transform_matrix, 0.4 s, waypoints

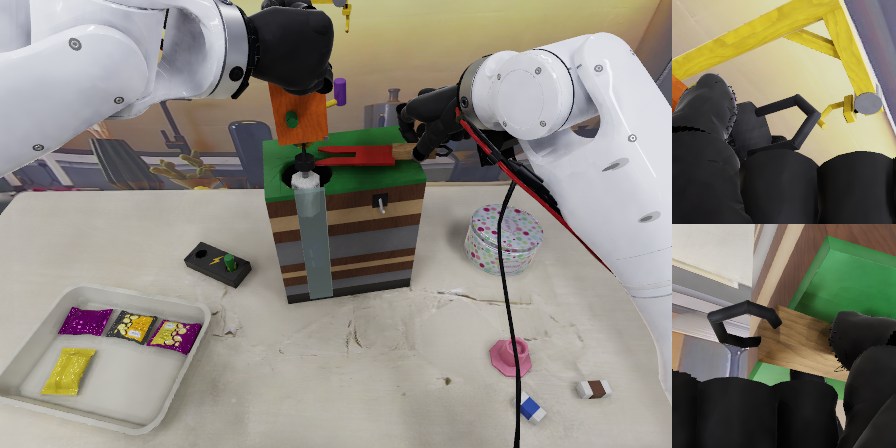R 566 -117 305, 1 42 -91, -100 8 2, 15, tips -26 -131 204, -15 -145 199, -30 -119 117, -5 -123 123, 0 -119 94. L 562 41 460, 86 14 -50, 16 -99 1, 26, tips -5 123 219, 0 151 207, -11 112 130, -3 124 111, 16 121 105. Camera 71 -10 673, 69 2 -72, -2 -100 -4
right matrix: -0.080 -0.997 0.012 0.566 -0.905 0.078 0.417 -0.117 -0.417 0.022 -0.909 0.305; gripper: 0.015; thumb: -0.026 -0.131 0.204; index: -0.015 -0.145 0.199; middle: -0.030 -0.119 0.117; ring: -0.005 -0.123 0.123; little: 0.000 -0.119 0.094
left matrix: 0.489 0.161 0.857 0.562 0.086 -0.987 0.137 0.041 0.868 0.006 -0.496 0.460; gripper: 0.026; thumb: -0.005 0.123 0.219; index: 0.000 0.151 0.207; middle: -0.011 0.112 0.130; ring: -0.003 0.124 0.111; little: 0.016 0.121 0.105

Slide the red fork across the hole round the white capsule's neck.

right matrix: 0.118 -0.991 -0.065 0.585 -0.879 -0.135 0.458 -0.130 -0.462 0.003 -0.887 0.290; gripper: 0.000
left matrix: 0.488 0.160 0.858 0.562 0.084 -0.987 0.136 0.041 0.868 0.006 -0.496 0.460; gripper: 0.000; thumb: -0.006 0.123 0.219; index: 0.000 0.152 0.207
